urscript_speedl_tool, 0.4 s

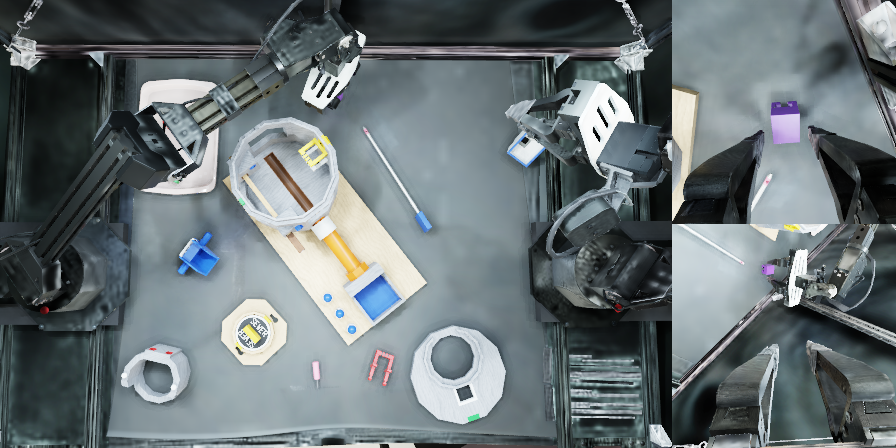R 226 496 173, -58 72 39, -68 -68 26, 24. L 15 815 331, -1 100 0, 50 0 87, 38. Camera 846, 2 99 10, 100 -2 0

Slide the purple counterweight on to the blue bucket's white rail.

speedl(in_tool([0.000, 0.000, 0.000, 0.00, 0.00, 0.00]), a=5) # right
rq_move(152) # right
speedl(in_tool([-0.047, -0.008, -0.096, -0.09, -0.07, 0.05]), a=5) # left
rq_move(0) # left
